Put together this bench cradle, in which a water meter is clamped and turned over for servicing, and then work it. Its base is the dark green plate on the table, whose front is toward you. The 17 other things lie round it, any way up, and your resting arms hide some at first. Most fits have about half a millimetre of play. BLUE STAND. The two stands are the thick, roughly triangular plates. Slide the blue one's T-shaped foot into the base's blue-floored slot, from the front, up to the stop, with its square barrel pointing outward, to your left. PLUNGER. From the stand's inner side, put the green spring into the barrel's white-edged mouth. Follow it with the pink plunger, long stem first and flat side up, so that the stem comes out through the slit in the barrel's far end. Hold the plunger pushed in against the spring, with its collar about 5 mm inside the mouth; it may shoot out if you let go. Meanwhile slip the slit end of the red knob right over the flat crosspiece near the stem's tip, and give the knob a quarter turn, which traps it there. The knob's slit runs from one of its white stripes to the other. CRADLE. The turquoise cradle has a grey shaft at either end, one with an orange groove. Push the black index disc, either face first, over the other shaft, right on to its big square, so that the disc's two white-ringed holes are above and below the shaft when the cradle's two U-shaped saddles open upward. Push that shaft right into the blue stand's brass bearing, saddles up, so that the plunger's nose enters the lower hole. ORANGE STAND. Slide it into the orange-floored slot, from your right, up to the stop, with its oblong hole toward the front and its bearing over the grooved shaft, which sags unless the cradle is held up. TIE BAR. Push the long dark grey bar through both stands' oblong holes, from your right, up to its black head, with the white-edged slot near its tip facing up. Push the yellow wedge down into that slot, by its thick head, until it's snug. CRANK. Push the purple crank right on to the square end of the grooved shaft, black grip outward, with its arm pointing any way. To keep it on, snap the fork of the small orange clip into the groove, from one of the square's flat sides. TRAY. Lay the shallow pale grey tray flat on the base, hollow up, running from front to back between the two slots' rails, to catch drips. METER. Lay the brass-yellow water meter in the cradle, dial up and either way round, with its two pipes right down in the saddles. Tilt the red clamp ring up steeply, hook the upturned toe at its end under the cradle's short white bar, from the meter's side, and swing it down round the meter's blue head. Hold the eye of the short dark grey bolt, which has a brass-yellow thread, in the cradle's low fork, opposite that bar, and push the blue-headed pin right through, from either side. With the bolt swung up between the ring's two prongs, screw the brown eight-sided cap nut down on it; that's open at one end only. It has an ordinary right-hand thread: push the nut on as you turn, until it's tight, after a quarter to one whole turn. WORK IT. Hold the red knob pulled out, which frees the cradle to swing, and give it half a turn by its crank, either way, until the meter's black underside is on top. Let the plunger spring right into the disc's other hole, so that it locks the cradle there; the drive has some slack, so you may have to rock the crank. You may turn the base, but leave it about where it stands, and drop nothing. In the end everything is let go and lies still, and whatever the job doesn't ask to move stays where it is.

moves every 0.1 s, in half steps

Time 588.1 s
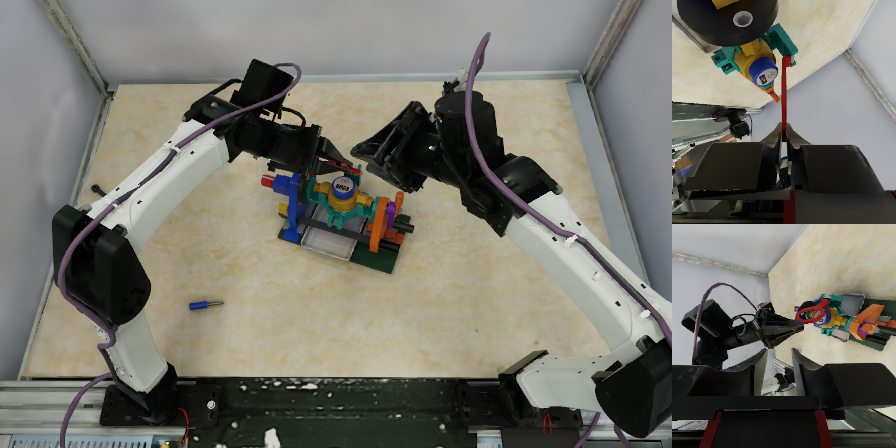C561 R505662370442545568556583493038 L498683379562576519531454583006

L503510501
L503516503
L504522505
L503526507
L502528510
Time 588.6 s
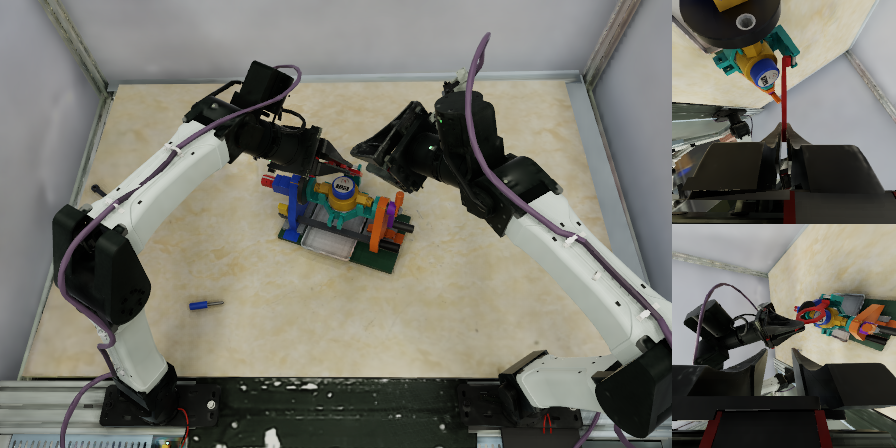C561 R505662370442545568556583493038 L498684379562576519531454583006

L504524509
L504520509
L504518509
L503518507
